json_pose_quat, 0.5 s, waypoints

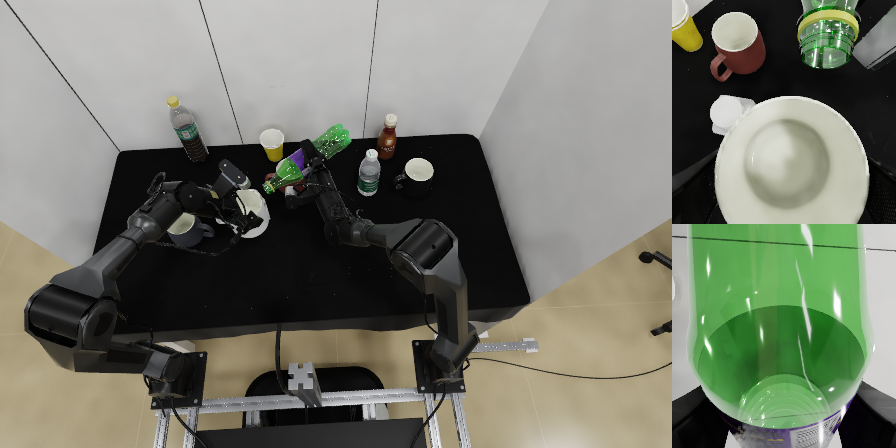R 449 -9 266, 93 35 14, -14 0 99, 60. L 327 142 211, 36 -38 -85, -72 -70 1, 89. Camera -132 -44 977, 47 -3 -88, -5 -100 1
{"right": {"position": [0.449, -0.009, 0.266], "rotation": [0.445, 0.362, 0.549, 0.608], "gripper": 0.060}, "left": {"position": [0.327, 0.142, 0.211], "rotation": [0.110, 0.887, -0.373, 0.248], "gripper": 0.089}}

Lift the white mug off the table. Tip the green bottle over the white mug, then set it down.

{"right": {"position": [0.440, -0.006, 0.272], "rotation": [0.469, 0.327, 0.562, 0.598], "gripper": 0.018}, "left": {"position": [0.330, 0.128, 0.197], "rotation": [0.106, 0.887, -0.375, 0.249], "gripper": 0.048}}
